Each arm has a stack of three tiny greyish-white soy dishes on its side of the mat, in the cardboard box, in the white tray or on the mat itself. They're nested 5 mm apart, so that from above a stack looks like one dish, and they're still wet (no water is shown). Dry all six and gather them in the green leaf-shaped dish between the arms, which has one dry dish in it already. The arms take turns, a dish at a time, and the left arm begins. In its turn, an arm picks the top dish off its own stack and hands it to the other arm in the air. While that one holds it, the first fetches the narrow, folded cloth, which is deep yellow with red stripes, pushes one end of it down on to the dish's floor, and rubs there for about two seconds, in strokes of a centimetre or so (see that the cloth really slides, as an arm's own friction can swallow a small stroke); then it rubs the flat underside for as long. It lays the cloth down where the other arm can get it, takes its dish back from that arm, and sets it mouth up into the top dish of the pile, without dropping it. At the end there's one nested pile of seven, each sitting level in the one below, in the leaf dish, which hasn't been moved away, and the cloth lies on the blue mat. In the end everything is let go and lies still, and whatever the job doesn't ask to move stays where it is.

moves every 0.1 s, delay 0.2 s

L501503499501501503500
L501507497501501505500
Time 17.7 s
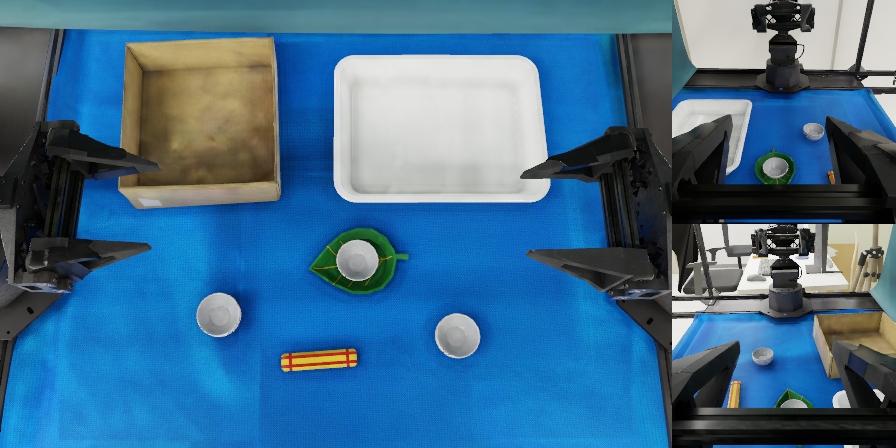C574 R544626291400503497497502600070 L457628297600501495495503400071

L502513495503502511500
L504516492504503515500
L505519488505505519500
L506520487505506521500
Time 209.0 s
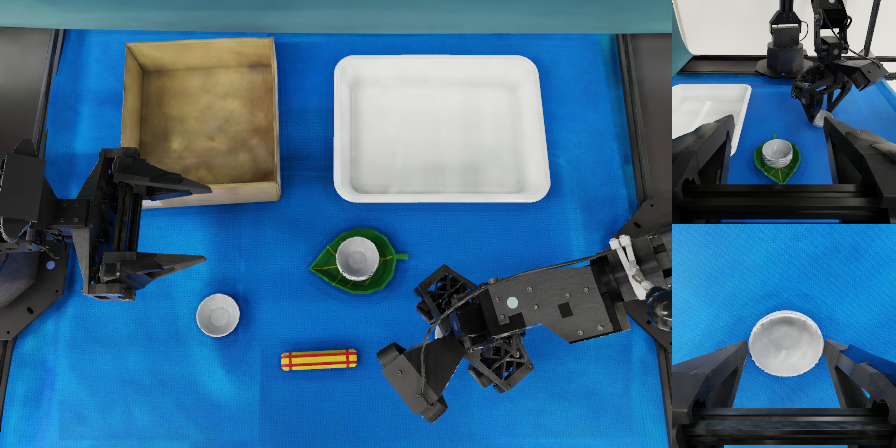C574 R539693270504600497438505578056 L466644298600502496496503400068

R500500500500500500460
R500500500500500500460
R499496500 L502500500
R500492500 L503501499
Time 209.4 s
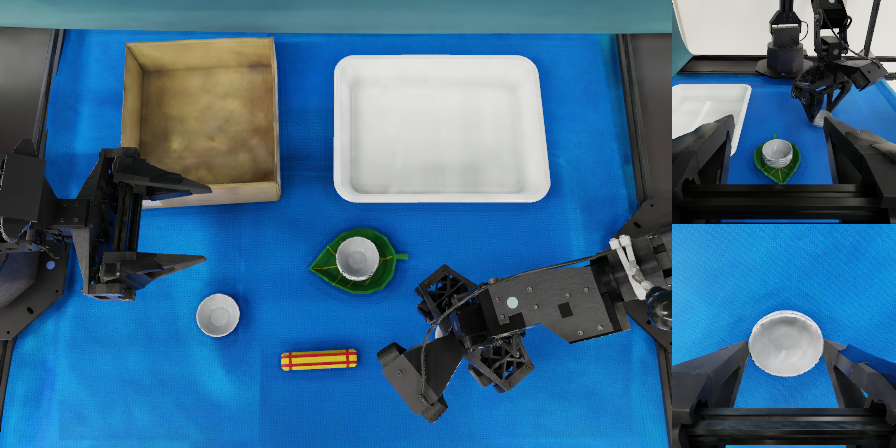C574 R539693270504600497438505578055 L466644298600502496496503400068

R498481501500497500490 L508501499
R495470500499493502490 L512499498
R490460502499489502490 L513499499
R487455503499486503490 L513499498
R488461504499488502490 L511499497
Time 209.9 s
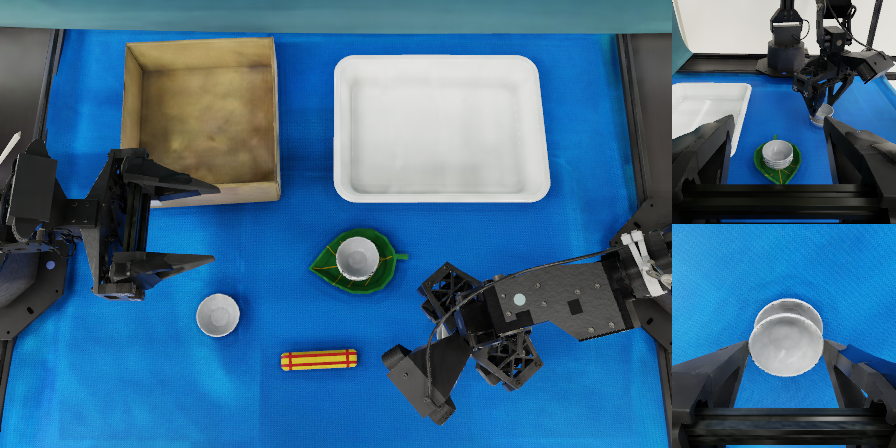C574 R540690270506600497435506576055 L468645298600503496496503400068

R486461506499488502490 L511498497
R485459507500487502490 L511499496
R483458508499488503490 L511499497
R478461511499487502490 L511498497
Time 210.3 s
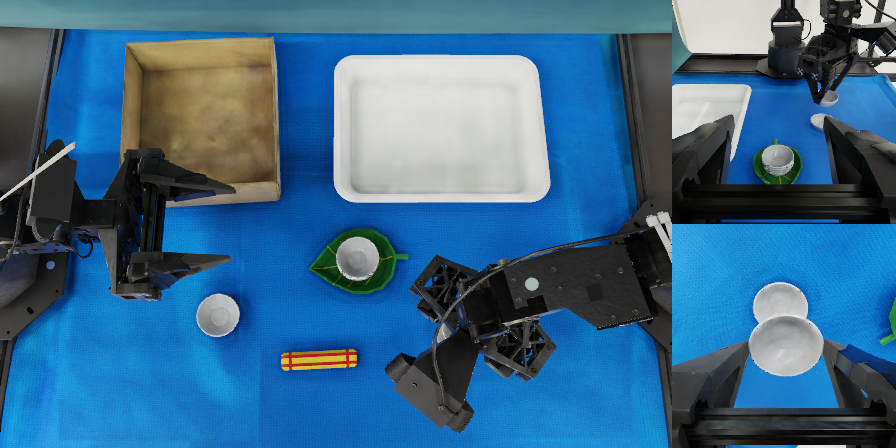C574 R538676271507600498422507562055 L473646298600503496496503400068

R473463514499486502490 L512498497
R474469515500488502490 L511497497
R471476517500488501490 L510498497
R467479518500487501490 L510498496
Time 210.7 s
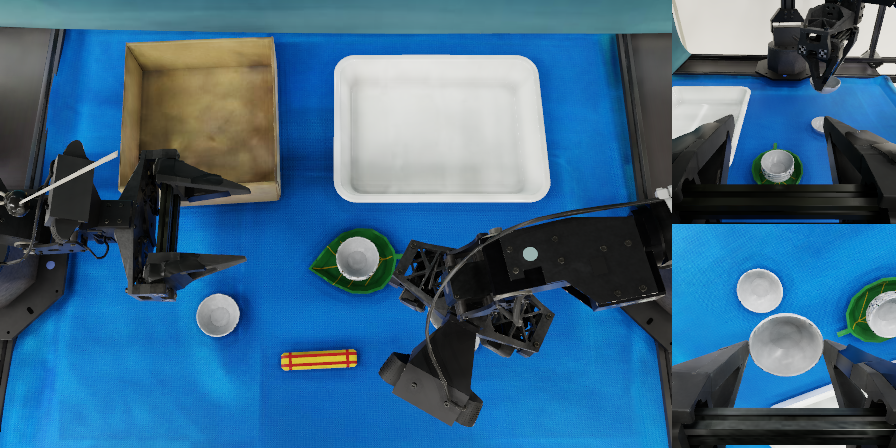C574 R532664274506600499412506547055 L476646298600503496496503400068

R465481520500487501490 L510498496
R465480521500487502490 L511498496
R464480522499487501490 L511498496
R465480520499487501490 L511497497
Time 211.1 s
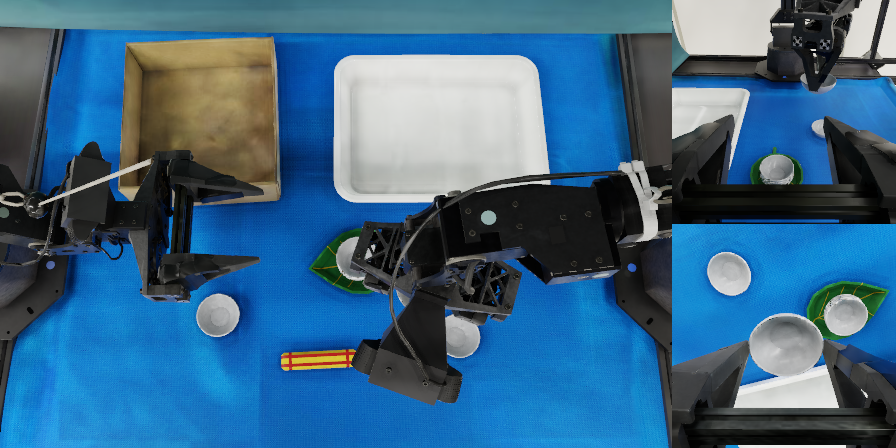C574 R522657279506600500405506531055 L480646298600503496496503400068

R465480521500487501490 L512497497
R465479520500487502490 L513498497
R471482518500490502490 L511498497
R477485515500492502490 L516497497
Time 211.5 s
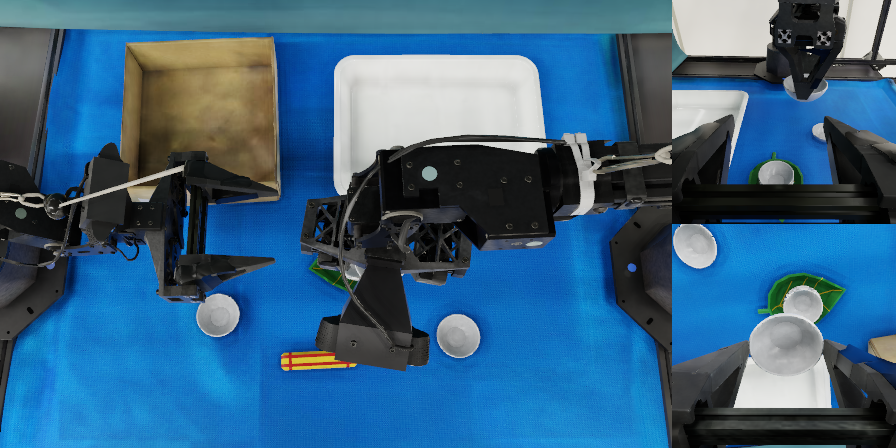C574 R511652286506600500401506513055 L484647298600503496496503400068

R481486513500493502490 L522496496
R488489509500496502490 L527496496
R493492506 L527495496
R496494504 L522496497
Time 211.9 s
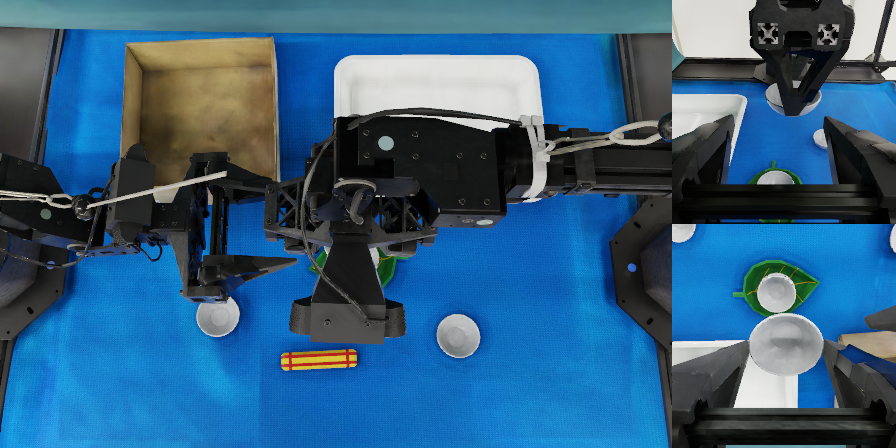C574 R504649289506600501400506503055 L490647297600503496496503400068

R497493503 L518496497
R498493503 L516496497
R497493503 L514495497
R498496502 L511495497
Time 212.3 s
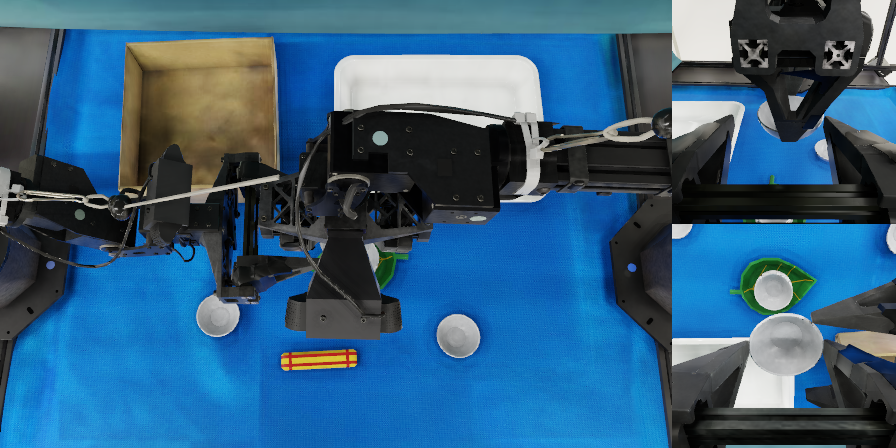C574 R503648290506600501400506502055 L498647297600503496496503400068

R499497502 L510495497
R499498501 L506496498
L507495497
L507494497
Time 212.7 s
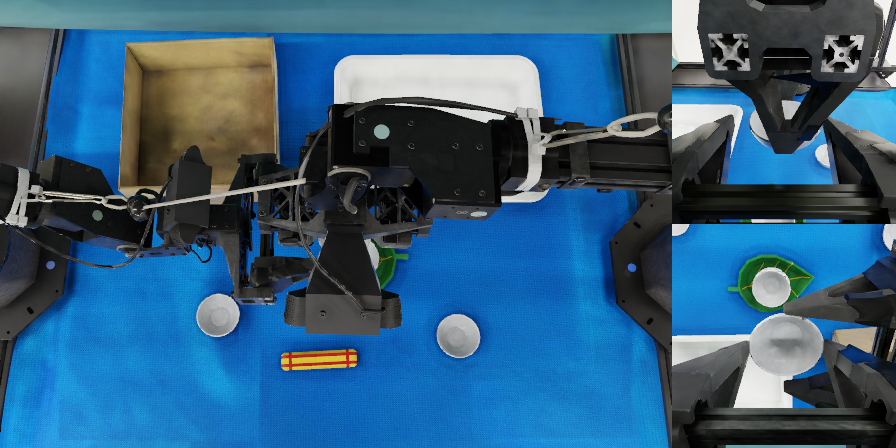C574 R503647291505600501400505502055 L501647297600503496496503400068

L507494497
L505494497
L502495498
L501495497
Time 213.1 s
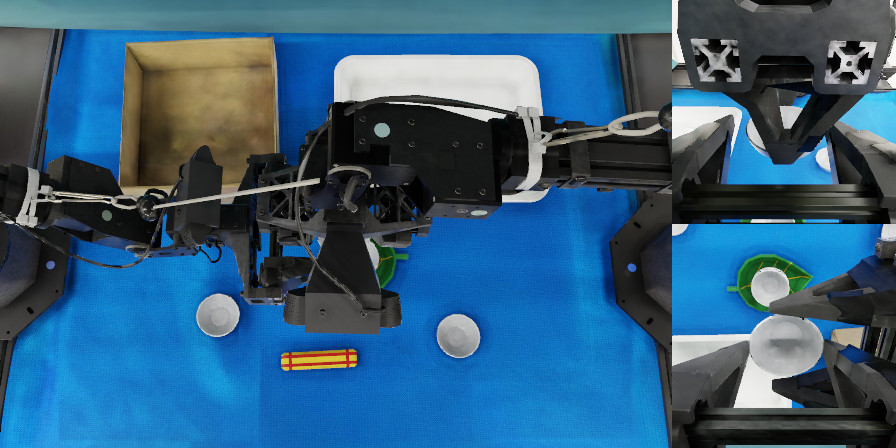C574 R502647291505600501400504502055 L504647297600503496496503400068

L500495498
L500494498
L500495498
L500494498
L500495498
L500495498
L500496498
L499497499
hold
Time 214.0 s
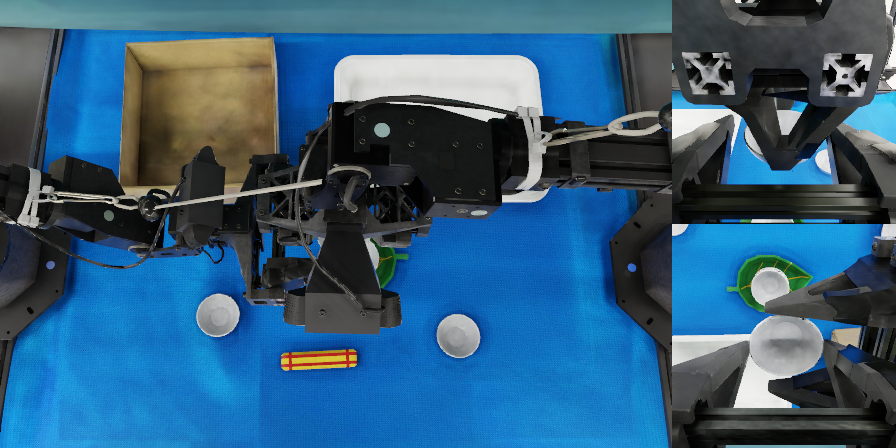C574 R502647291504600501400504502055 L504646297600503496496503400068

hold
hold
hold
L500501501500500501460
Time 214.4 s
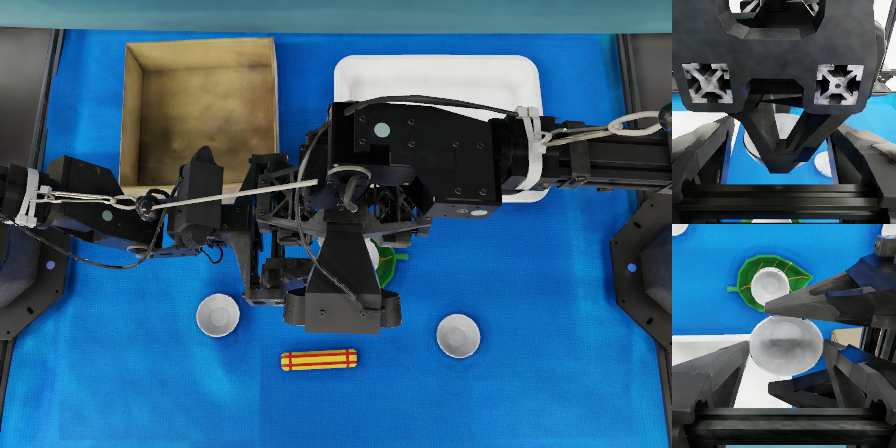C574 R502647291504600501400504502055 L504646296600502496496503400068

L500501501500500501460
L500501501500500500460
L500501501500500500460
L500501501500500500460
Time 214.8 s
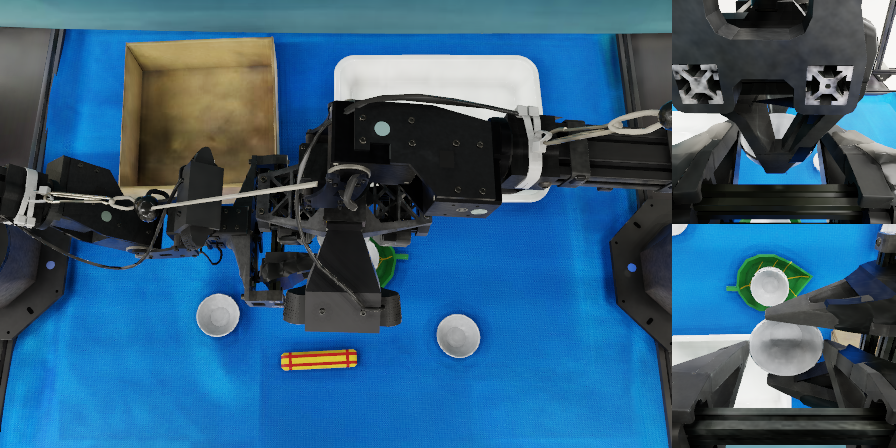C574 R502647291504600501400504502055 L504646296600503495495503400053

L500501501500500500460
R501501499500500499514
R500500499500500500514
R501500499500500500512
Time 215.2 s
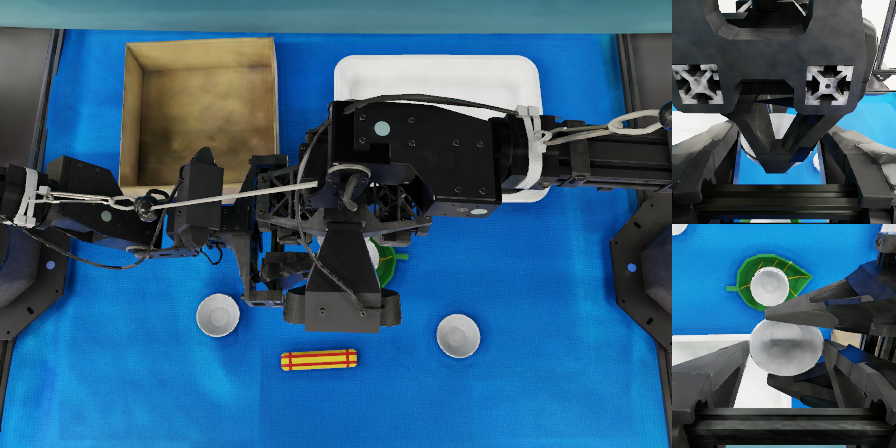C574 R502647291504600501400504502055 L504646296600503495495503400053

hold
hold
hold
hold
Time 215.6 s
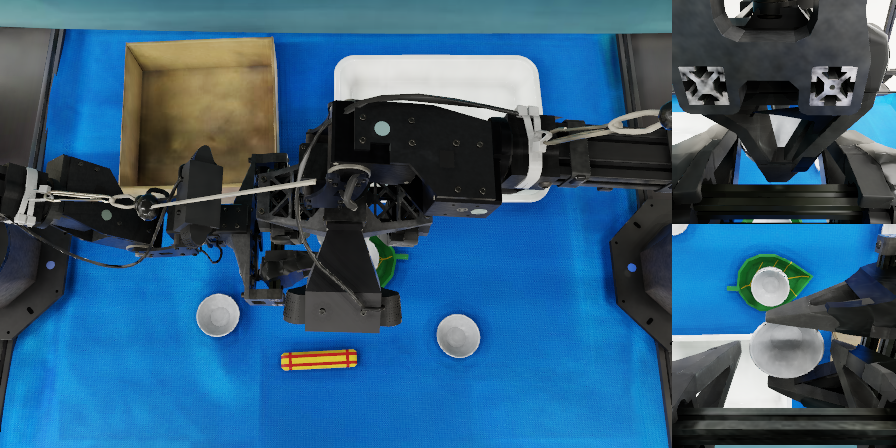C574 R502647291504600501400504502068 L504646296600502495495504400053

R501496500 L499501500
R501492500 L498500500
R501485499500502500500 L489501502
R500480499500505500500 L480501505500499500490
R500486495500510500500 L469498508500498499490
R500494491500514500500 L462497510499497499490
R499501488500512500500 L465497510
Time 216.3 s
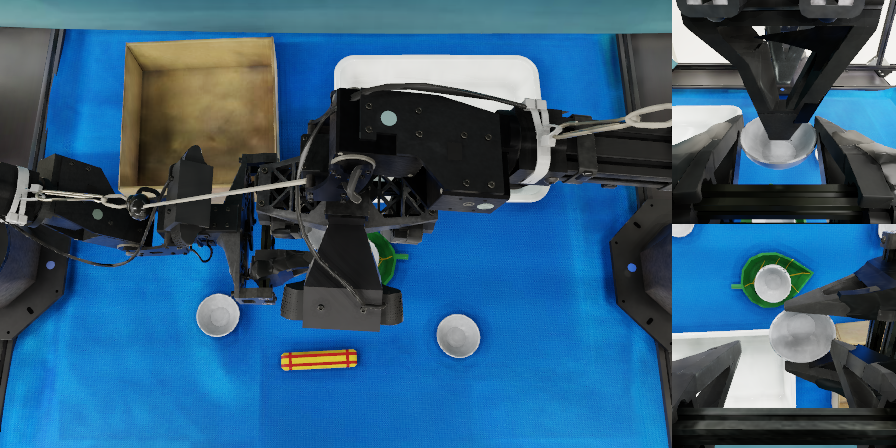C574 R503642291505600501400505507068 L500647297600503496495504400053

R499505483500512500500 L465497510499497500490
R499509479500514500500 L462499511500496500490
R500511478500514500500 L463500510500497500490
R500514475500515499500 L462501511501496500490
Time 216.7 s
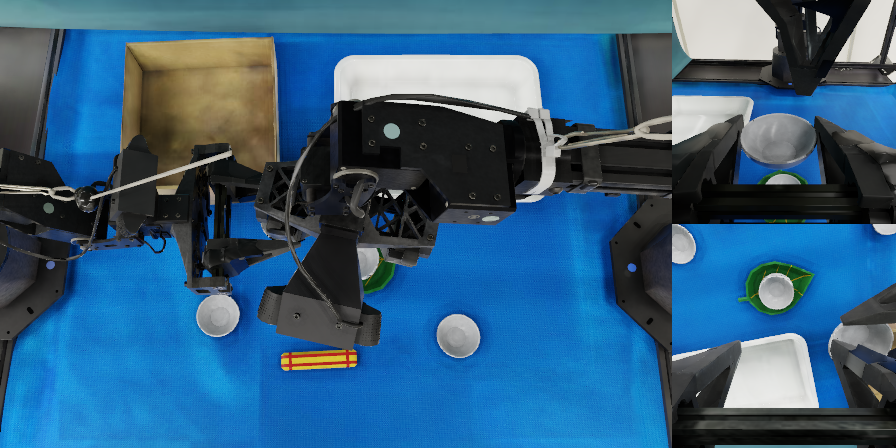C574 R503642287504600500403504524068 L488646300600503499499503400053

R500516472500517499500 L460502512501496500490
R500513478500513499500 L469503508501497501490
R500516476500514499478 L477504506500497502490
R500520473500518499478 L482505504
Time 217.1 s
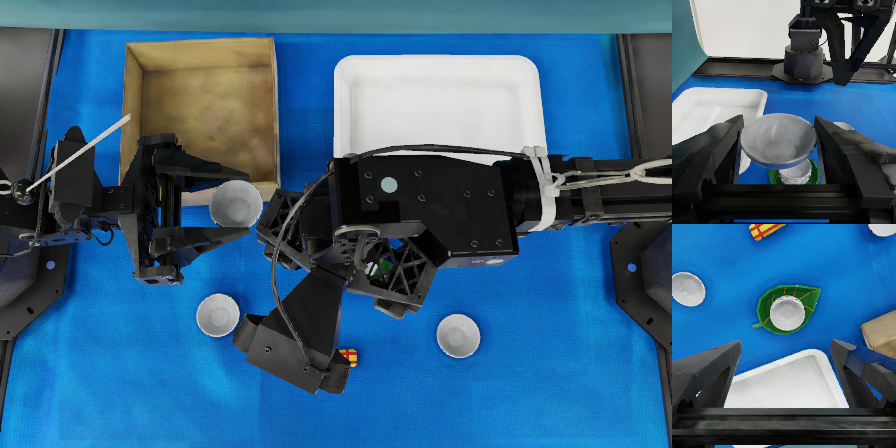C574 R502645279504600499410504543068 L475645304600501503503503400053

R499527474500521499487 L488504503
R498530475500521499500 L494505502
R497536482500521498500 L498505501
R496539489500522498500 L499505500
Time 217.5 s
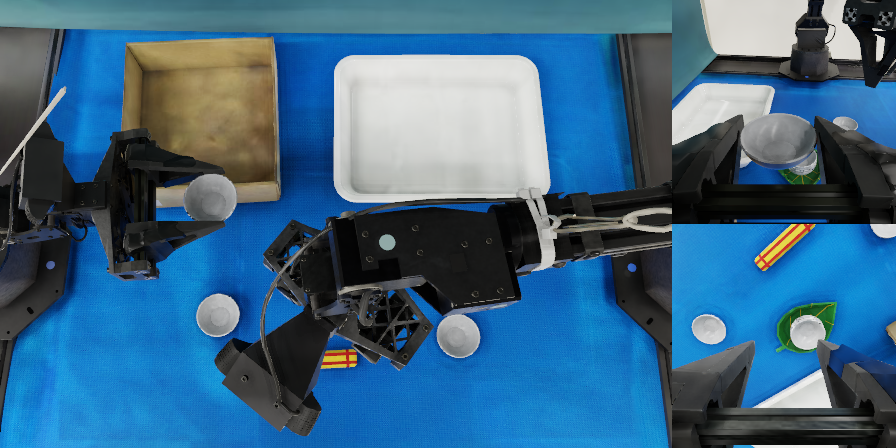C574 R502650270503600497423504564046 L469645305600501505505503400053

R496541493500522498500 L499505500
R496543494500522498500 L499505500
R496543494500522499500 L499504500
R496542493501521499500 L500503500
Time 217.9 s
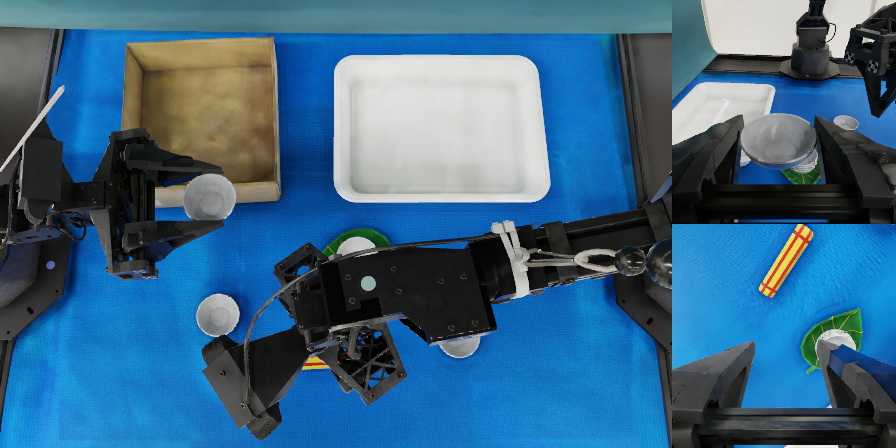C574 R500661267503600496444505583046 L469645305600502505505503400053

R497541493501520499500 L500502500
R498538494501518499500
R498530496501514499500
R498525498501511499500
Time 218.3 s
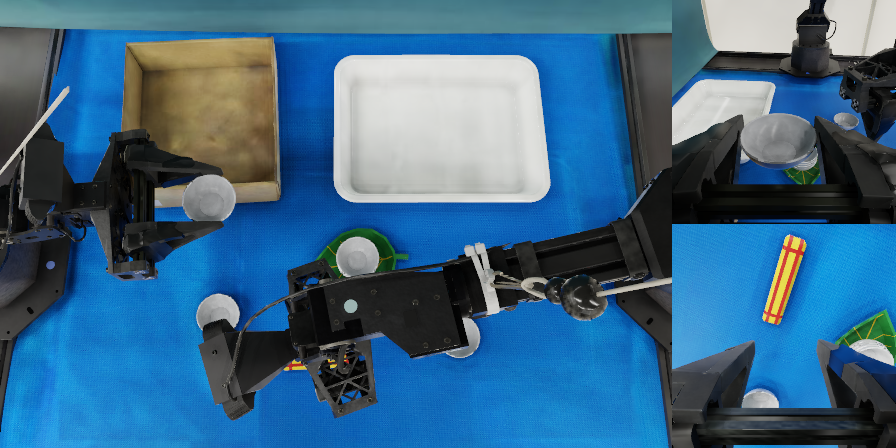C574 R498673265502600495466505594046 L469646305600503505505503400053

R499522498501509499500
R500519498500508499500
R501518497500507499500
R501515497501506499500
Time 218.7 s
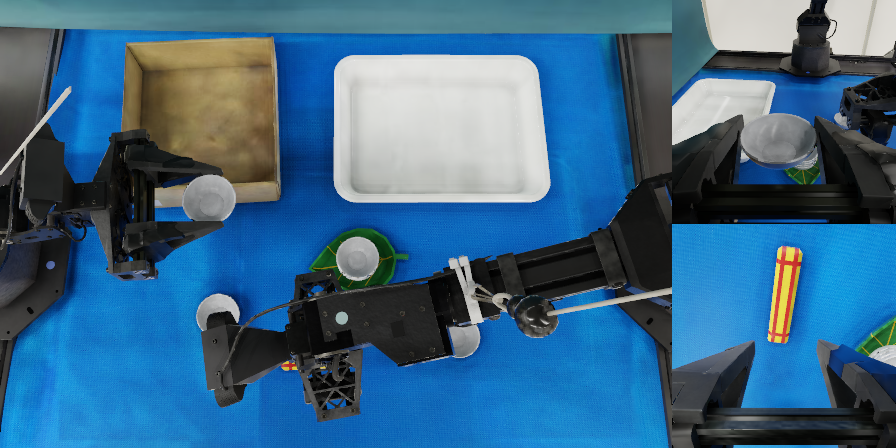C574 R497681264501600494483506598046 L469646305600503505505503400053

R501514499501504498500
R501512499501503499500
R501512498501504499500
R500512499501505499500
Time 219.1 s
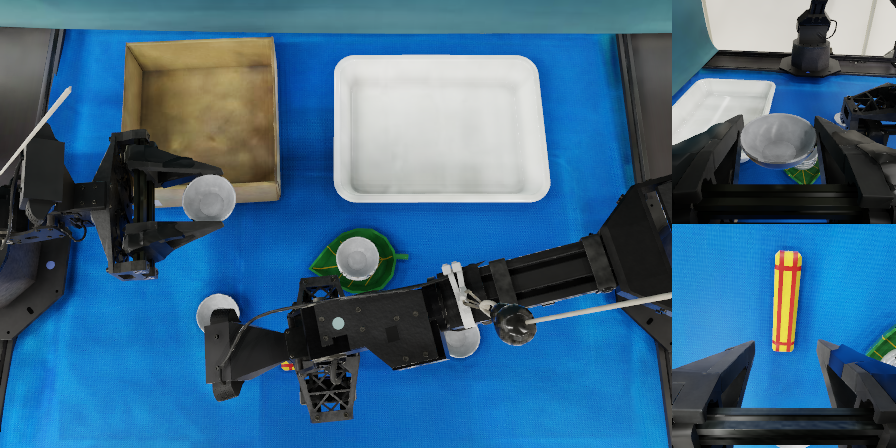C574 R497684263501600494490506599046 L469646305600503505505503400053

R501511499501503499500
R501507499
R501506500
R502506500
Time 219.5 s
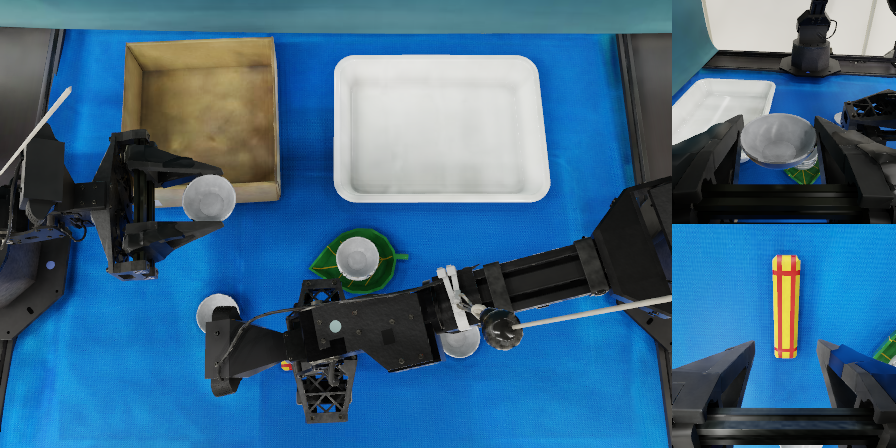C574 R496686263501600494495506600046 L469646305600503505505503400053

R502505500
R501504500
R501503500
hold
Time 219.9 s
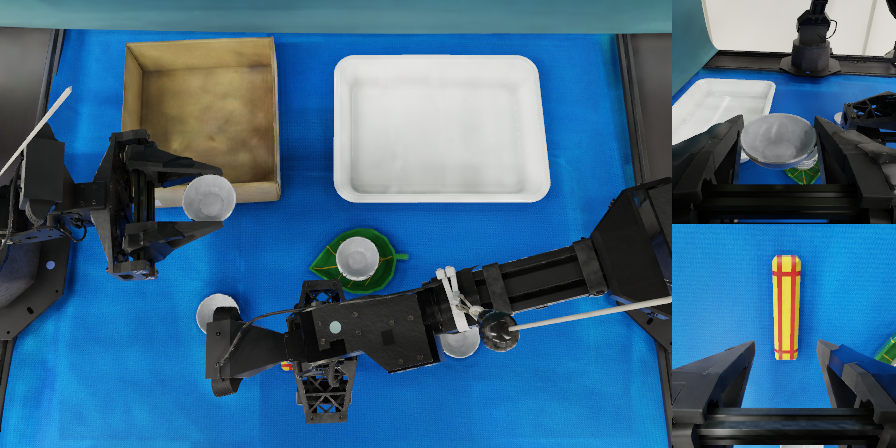C574 R497687263501600494495506600046 L469646305600503505505503400053

hold
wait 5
R500504500
R500509500
R500513500
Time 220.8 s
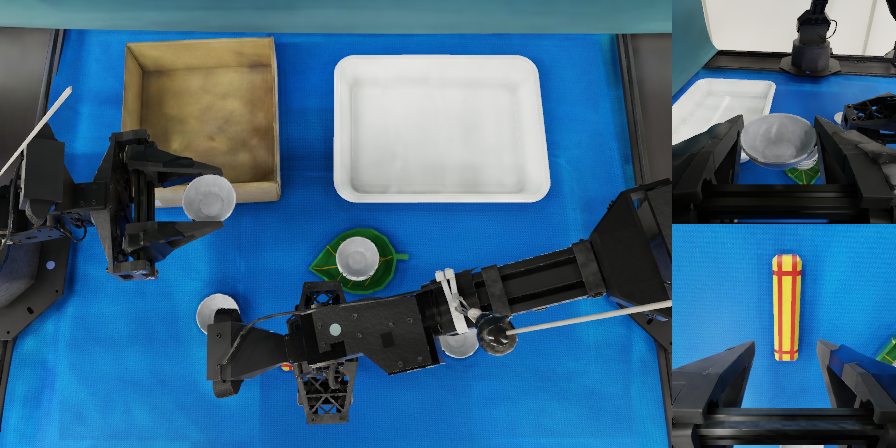C574 R497688263501600495495505600046 L469646305600503505505503400053

R501514500
R501513500
R500511500
R500509500
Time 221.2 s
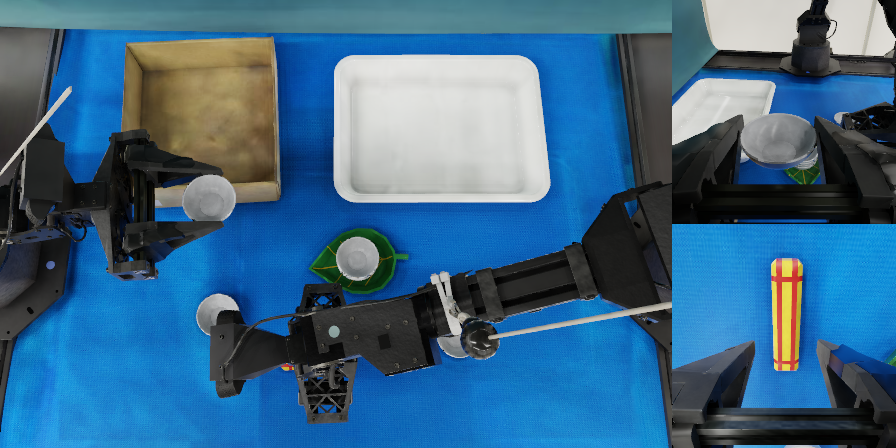C574 R497692263501600495495505600046 L469646305600503505505503400053

R500506500
R500506500
R501507500
R500508500
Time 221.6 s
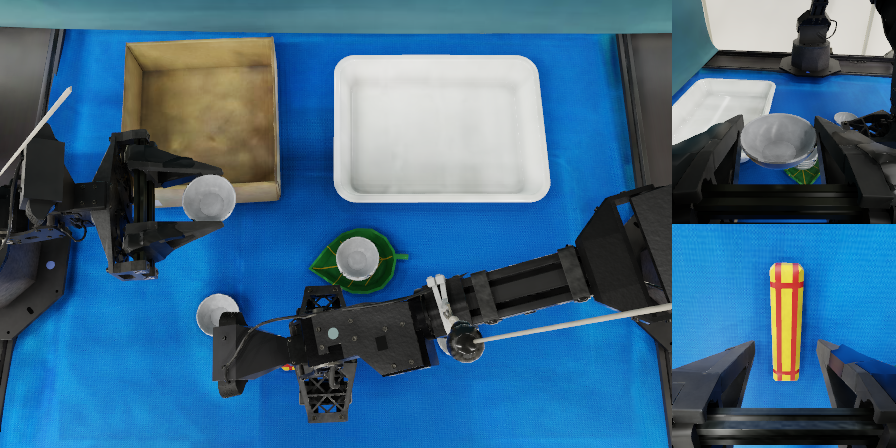C574 R497695263501600495495505600046 L469646305600503505505503400053

R500505500
hold
hold
hold
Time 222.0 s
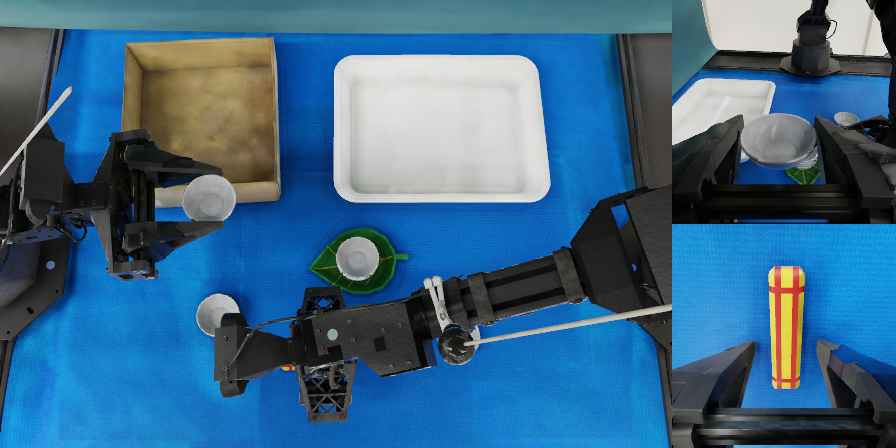C574 R497697263501600495495505600046 L469646305600503505505503400053

hold
R500500500500499500460
R500500500500499500460
R500500500500500500468
R500500500500500500480
